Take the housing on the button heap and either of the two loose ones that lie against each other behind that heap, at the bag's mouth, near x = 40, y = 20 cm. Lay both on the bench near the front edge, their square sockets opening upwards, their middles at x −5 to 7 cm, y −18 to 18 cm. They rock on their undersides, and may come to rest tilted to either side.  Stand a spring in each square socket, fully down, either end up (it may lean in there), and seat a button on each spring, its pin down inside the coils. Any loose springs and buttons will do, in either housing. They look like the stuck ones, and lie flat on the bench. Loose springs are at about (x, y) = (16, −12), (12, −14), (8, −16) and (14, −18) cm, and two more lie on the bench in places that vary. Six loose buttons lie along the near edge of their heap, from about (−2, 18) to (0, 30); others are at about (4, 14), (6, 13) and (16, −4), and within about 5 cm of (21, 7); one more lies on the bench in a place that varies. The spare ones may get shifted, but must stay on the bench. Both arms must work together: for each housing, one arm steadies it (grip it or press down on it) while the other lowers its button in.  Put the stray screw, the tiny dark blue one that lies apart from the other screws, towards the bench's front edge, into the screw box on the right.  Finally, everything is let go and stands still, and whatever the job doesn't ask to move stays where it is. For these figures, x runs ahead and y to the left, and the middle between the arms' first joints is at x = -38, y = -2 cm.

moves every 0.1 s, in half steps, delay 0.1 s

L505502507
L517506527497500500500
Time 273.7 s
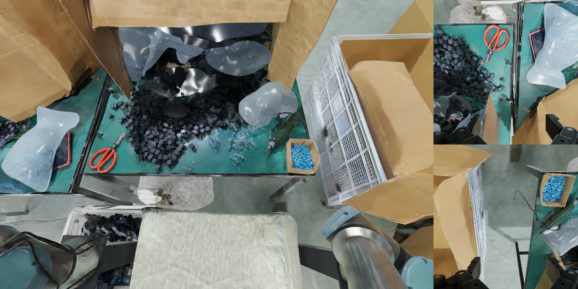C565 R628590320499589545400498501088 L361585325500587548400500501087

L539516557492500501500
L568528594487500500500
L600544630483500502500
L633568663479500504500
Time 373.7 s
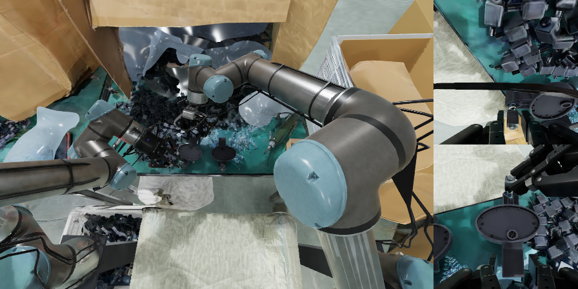C565 R470679339483587453405499532046 L459671313565571473539500592027

R550362502500500500513 L453366501500500500521
R571356501500500500523 L428360500500500500540
R587354501500500500523 L412358501500500500540
R570388500500500500512 L428392500500500500535
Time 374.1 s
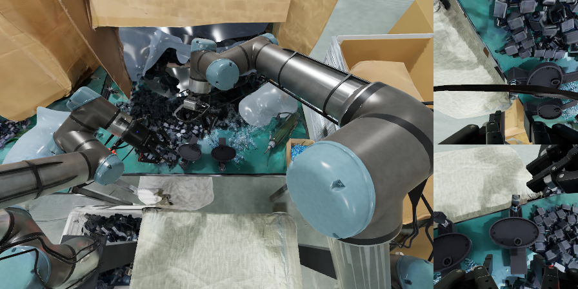C565 R476663340483587453405499532059 L453655313565571473539500592048

R551424498500500500511 L446426500498500499521
R530456498 L469458500498500499514
R517478498 L484480500
R508490499 L493490499
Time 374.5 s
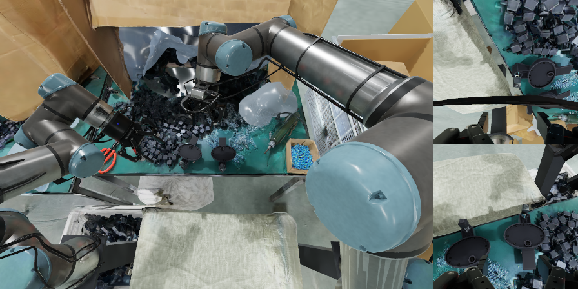C565 R482654340483587453405499532070 L447646313565571472539500592069

R506494499 L497496500
R503496500
hold
hold
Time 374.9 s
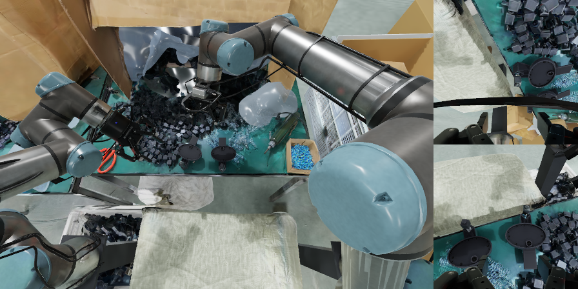C565 R482653340483587453405499532070 L447646313565571472539500592069

hold
hold
hold
hold
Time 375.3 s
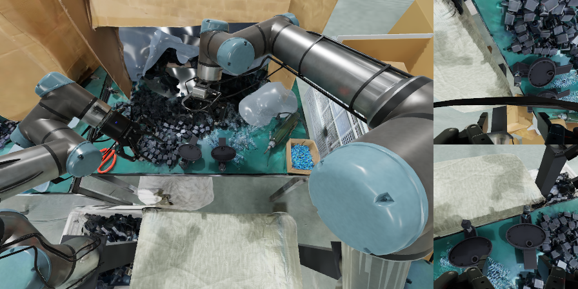C565 R482653340483587453405499532070 L447646313565570472539500592069

hold
hold
hold
hold
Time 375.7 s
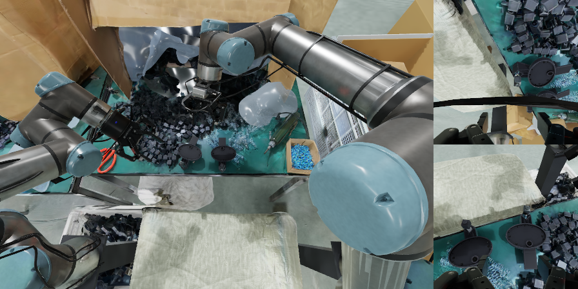C565 R482653340483587453405499532070 L447646313565570472539500592069

hold
hold
hold
hold
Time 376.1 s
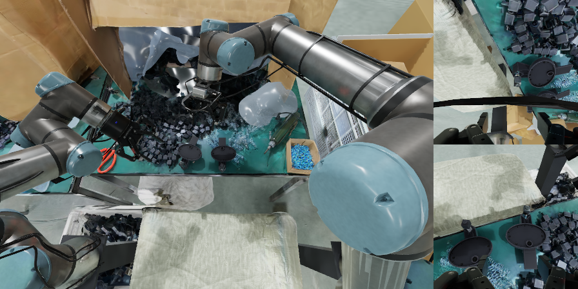C565 R482653340483587453405499532070 L447646313565570472539500592069

done
